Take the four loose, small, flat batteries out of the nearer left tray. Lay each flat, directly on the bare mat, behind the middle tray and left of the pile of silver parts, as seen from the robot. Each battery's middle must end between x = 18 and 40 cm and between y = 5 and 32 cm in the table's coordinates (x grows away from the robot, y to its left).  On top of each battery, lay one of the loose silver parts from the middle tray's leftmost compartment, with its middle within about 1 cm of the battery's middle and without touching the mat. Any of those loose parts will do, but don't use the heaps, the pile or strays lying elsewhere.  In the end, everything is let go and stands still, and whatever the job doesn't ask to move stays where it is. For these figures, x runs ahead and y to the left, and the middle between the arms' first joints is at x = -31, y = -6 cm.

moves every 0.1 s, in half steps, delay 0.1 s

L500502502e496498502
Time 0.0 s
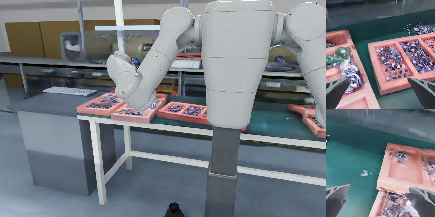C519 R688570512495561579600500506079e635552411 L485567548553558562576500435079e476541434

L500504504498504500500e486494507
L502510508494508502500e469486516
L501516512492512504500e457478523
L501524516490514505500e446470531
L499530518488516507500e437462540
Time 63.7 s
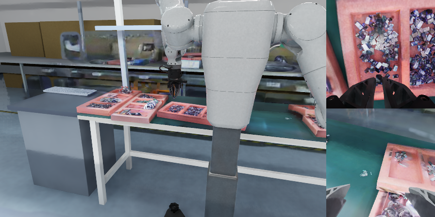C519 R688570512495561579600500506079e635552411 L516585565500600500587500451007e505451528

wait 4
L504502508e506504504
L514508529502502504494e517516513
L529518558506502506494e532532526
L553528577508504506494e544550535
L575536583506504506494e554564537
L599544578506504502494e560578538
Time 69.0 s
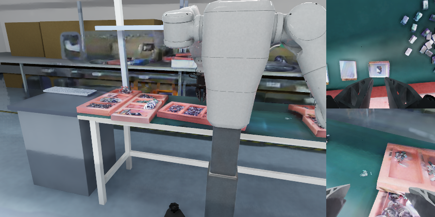C519 R688570512495561579600500506079e635552411 L561599590502600503586500449015e529479539

L402496500505504512500e458472501
L366496488505506514500e440458498
L350494467501508512500e426452494
L353494443498510508500e417450489
L371496420496512504500e411452481
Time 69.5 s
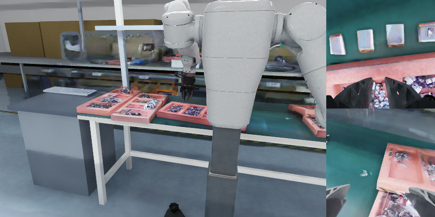C519 R688570512495561579600500506079e635552411 L531598586493600506582510444015e516471538

L400500402492512498500e413456475
L434502394491512491500e421464473
L464500400493512490500e432472472
L485500417493510490500e447480477
L495498450496506492500e469490484
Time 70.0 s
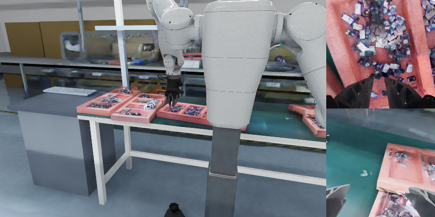C519 R688570512495561579600500506079e635552411 L512598563497600501575503434015e497462532

L499498480e488494493
hold
hold
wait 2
L500506502
L500512502
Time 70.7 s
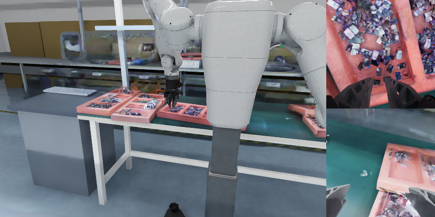C519 R688570512495561579600500506079e635552411 L512598558500600500574500433015e493461531

L498514502
L500512502
L500510502
L500510502
L500510504
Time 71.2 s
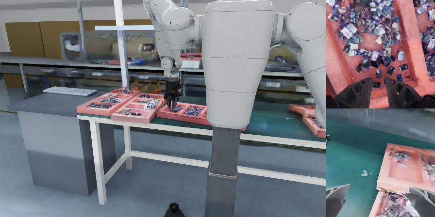C519 R688570512495561579600500506079e635552411 L511601558500600500574500433015e493462532

L500506502
L500506502
L500508502
L500510502
L500510502
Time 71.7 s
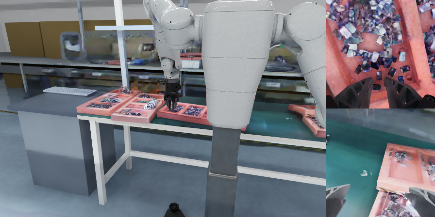C519 R688570512495561579600500506079e635552411 L511602558500600500574500433015e494464532

L500510502
L500510502
L502506502
L502506502
L500508504
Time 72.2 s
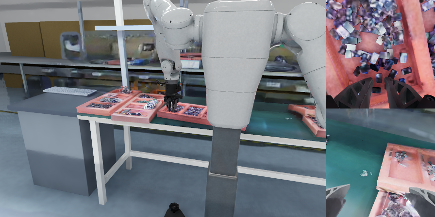C519 R688570512495561579600500506079e635552411 L511604558500600500574500433015e494465533

L500506502500500500485
L500502502500500500485
L500502502500500500494
L500502502500500500494
L500502500500500500494
L500500500
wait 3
L511476513e508484496
L530422534e519446481
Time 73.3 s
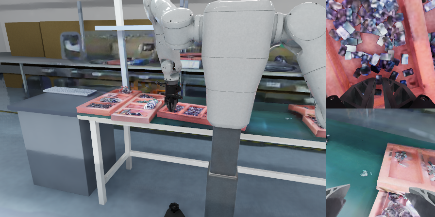C519 R688570512495561579600500506079e635552411 L512605558500600500574500433007e494465533

L545374553e528416466
L537386544e522426465
L517444521e509464481
L502486502
L498498496
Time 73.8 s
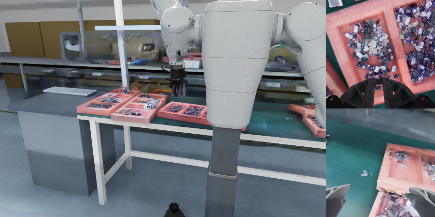C519 R688570512495561579600500506079e635552411 L519585566500600501574500433007e499453528

hold
hold
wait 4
L502502506e506504504
L504506526502496502494e513512511
L511516553504494506494e525526524
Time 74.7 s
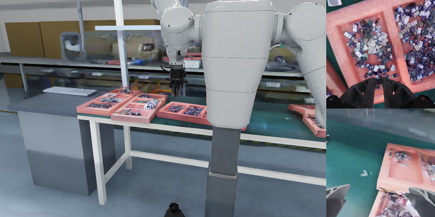C519 R688570512495561579600500506079e635552411 L519585567500600500575500433007e500454528

L524524572506492506494e536540532
L537532582508492502494e544552535
L549538585508490500494e550562535
L561544578506490500494e552572533
L574546569504490498494e550578529
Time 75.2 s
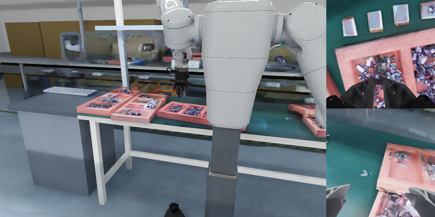C519 R688570512495561579600500506079e635552411 L527592585497600505580505441007e509465536

L581548557502490494494e547578523
L579548545502490492494e543574517
L568542530500492492494e535564510
L553532517500494492494e526550506
L533520510500496494494e516530503
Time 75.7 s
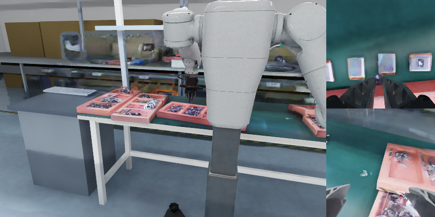C519 R688570512495561579600500506079e635552411 L545602596502600506585501448007e520481540

L514510505e508516500
L504504502
hold
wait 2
L502512500
L502524500
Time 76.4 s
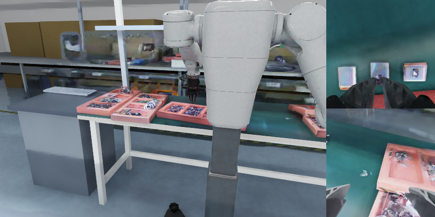C519 R688570512495561579600500506079e635552411 L548604597504600506586500449007e521485541

L500522500
L500514500
L500508502e518504499
L500506502e520502497
L494504504
